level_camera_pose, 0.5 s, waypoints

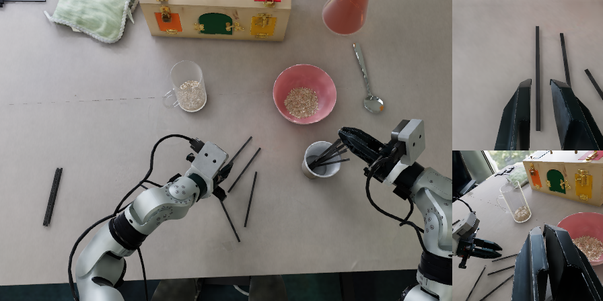R 194 649 183, -73 22 65, 68 33 66, 2. L -8 825 171, 52 65 55, 77 -9 -63, 16. Camera 860, -1 97 23, 100 1 0
R548662296427522565568533566002 L498706293552565555577491437016

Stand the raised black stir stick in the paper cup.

R551662296429522567570530564000 L498706293551565555577492437017
